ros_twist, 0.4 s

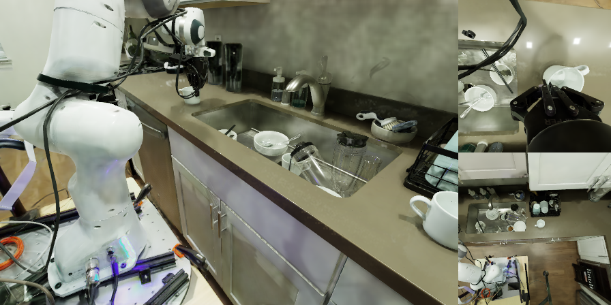R 526 449 57, -2 4 -100, -5 100 4, 7. Camera -20 -489 354, 54 68 -50, 78 -62 0

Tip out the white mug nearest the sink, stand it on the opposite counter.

twist: {linear: {x: 0.000, y: -0.001, z: -0.009}, angular: {x: 0.00, y: 0.00, z: -0.01}}
gripper: {position: 0.000}
